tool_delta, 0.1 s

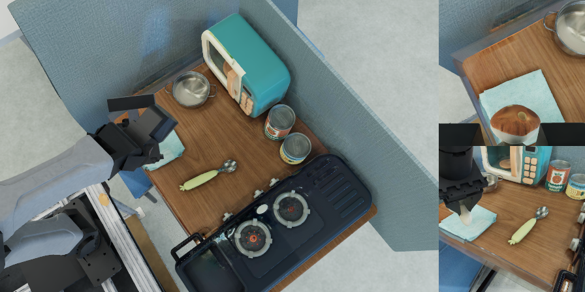R -172 819 238, -10 87 48, 99 3 14, 13. Camera 889, 0 95 30, 100 0 0

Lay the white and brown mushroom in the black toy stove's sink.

R495523472483500524487
